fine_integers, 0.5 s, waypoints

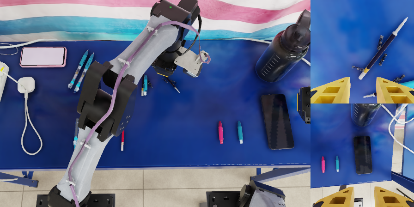R 196 -300 292, 41 -16 -90, -4 -99 15, 18. L 396 -27 50, 1 -1 -100, -92 39 -2, 24. Camera 1 25 847, 33 -2 -94, -2 -100 1
19593,-29984,29245,29127,-119,6376,1797,39632,-2664,5024,-17352,26108,-262,2421

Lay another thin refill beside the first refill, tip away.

19570,-29975,29245,29132,-120,6366,1675,39525,-1990,4164,-9826,29804,-9,2456
